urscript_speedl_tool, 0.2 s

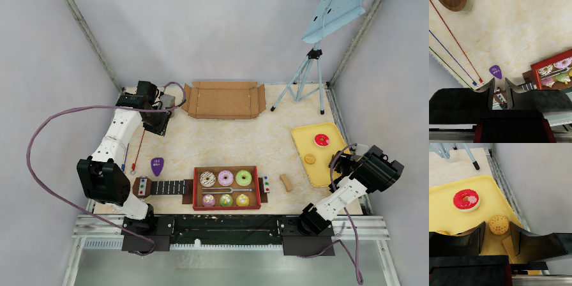R 523 937 448, 26 28 92, 96 0 -27, 59. L -250 771 494, 16 93 33, 91 0 -43, 24. Camera 960, -4 87 50, 100 4 0

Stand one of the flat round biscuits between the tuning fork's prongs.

speedl(in_tool([0.000, 0.000, 0.000, 0.00, 0.00, 0.00]), a=5) # right
rq_move(91) # right
speedl(in_tool([0.000, 0.000, 0.000, 0.00, 0.00, 0.00]), a=5) # left
rq_move(187) # left
